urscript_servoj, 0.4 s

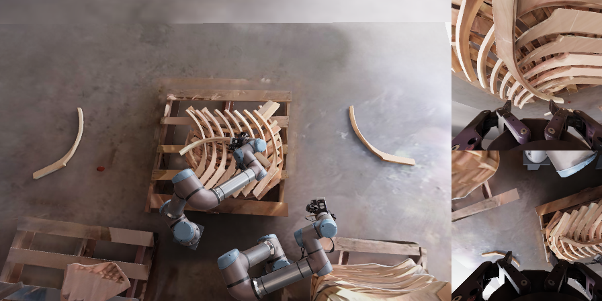R joints 44 -126 112 -94 -71 -41, 372 -372 619, 44 2 -90, 3 100 3, 87. L joints 57 -65 88 -98 -52 -113, 651 237 385, 16 64 -75, -97 25 1, 88. Camera -1 -15 2353, 28 13 -95, 35 -94 -3
servoj([0.7621, -2.1919, 1.9471, -1.6343, -1.2316, -0.7138]) # right
rq_move(0) # right
servoj([0.9962, -1.1268, 1.5360, -1.7020, -0.9041, -1.9752]) # left
rq_move(0) # left

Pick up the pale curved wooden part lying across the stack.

servoj([1.0242, -0.7926, 1.1182, -1.4059, -0.9585, -2.3020]) # left
